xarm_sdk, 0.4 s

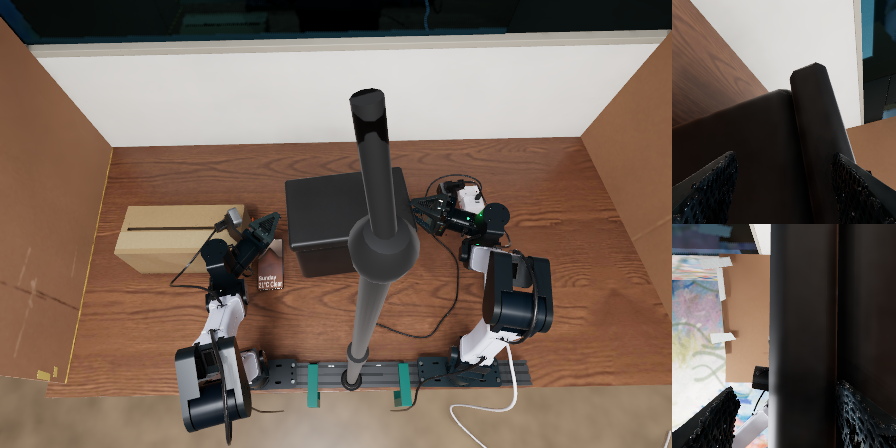R 361 -149 252, 35 94 0, 6 -2 -100, 55. L 344 208 222, 83 -54 -11, -13 -38 92, 55. Camera -90 42 1019, 47 0 -88, -1 -100 -1
right.set_servo_cartesian([360.6, -148.6, 252.0, -89.8, -3.3, -20.3])
right.set_gripper_position(505)
left.set_servo_cartesian([343.9, 208.1, 222.4, 96.6, -22.5, 54.5])
left.set_gripper_position(501)

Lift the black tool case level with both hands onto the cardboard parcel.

right.set_servo_cartesian([393.6, -171.6, 243.2, -88.0, 1.7, -32.4])
right.set_gripper_position(474)
left.set_servo_cartesian([346.7, 203.3, 245.5, 91.2, 1.2, 53.5])
left.set_gripper_position(489)
